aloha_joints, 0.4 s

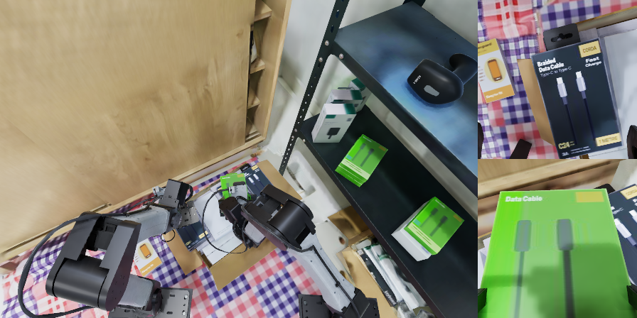R joints 49 144 55 47 29 24, 361 41 272, 78 16 -60, 21 -98 0, 88. L joints -10 91 27 -12 -10 -32, 245 234 354, 27 13 -95, 39 -92 -1, 98. Camera -8 31 1226, 49 1 -87, 4 -100 2
[-0.183, 1.583, 0.465, -0.201, -0.173, -0.563, 0.99, 0.855, 2.520, 0.954, 0.814, 0.504, 0.424, 0.89]

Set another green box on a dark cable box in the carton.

[-0.183, 1.583, 0.465, -0.201, -0.173, -0.563, 1.00, 0.843, 2.577, 0.969, 0.848, 0.495, 0.400, 0.68]
